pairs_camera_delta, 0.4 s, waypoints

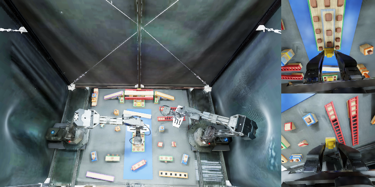R 250 197 1159, -9 41 91, 36 -84 41, 31. L -14 275 1180, -1 47 88, -100 -1 0, 30. Camera 1233, 1 -45 -89

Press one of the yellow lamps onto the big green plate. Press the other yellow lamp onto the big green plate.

R: position x=+0 y=+0 z=+0 rotation rx=-0.1 ry=+0.0 rz=+0.1 grip=-31 | L: position x=+0 y=-1 z=+0 rotation rx=-0.2 ry=-0.3 rz=-0.2 grip=-30
